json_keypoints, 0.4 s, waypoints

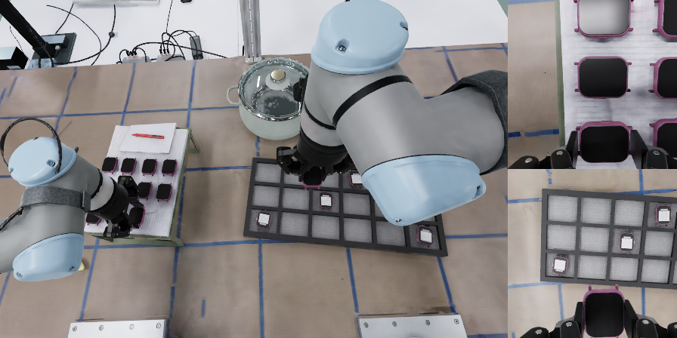R 381 -114 325, 0 0 -100, -4 -100 0, 38. L 359 292 163, 0 0 -100, 100 -8 0, 51. Camera 178 -25 813, 41 4 -91, -2 -100 -5
{"right": {"points": [380.7, -114.3, 444.8, 382.4, -85.4, 324.8, 379.9, -143.5, 324.9]}, "left": {"points": [359.0, 292.8, 282.9, 394.5, 289.7, 162.9, 323.9, 295.3, 162.8]}}

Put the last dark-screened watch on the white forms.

{"right": {"points": [380.8, -114.4, 445.1, 382.0, -95.0, 325.1, 380.3, -133.9, 325.1]}, "left": {"points": [359.1, 292.9, 275.6, 402.0, 289.1, 155.6, 316.5, 295.9, 155.5]}}
